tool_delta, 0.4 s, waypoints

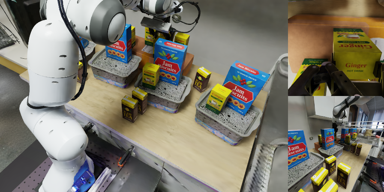R 105 588 928, 7 99 13, -87 0 49, 58. Camera 790, 2 73 68, 100 -2 0

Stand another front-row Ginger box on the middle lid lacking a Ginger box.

R560533419500503485460
